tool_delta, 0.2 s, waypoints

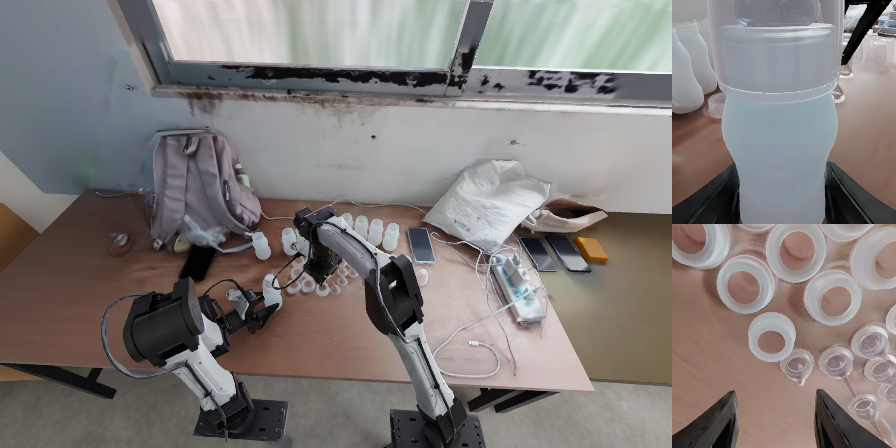R -37 715 440, 1 100 0, 62 0 79, 47. L -197 745 380, 75 17 64, 65 1 -76, 49. Camera 799, 0 74 68, 100 0 0

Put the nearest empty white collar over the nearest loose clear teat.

R507499506500500500499 L497499498499506499458
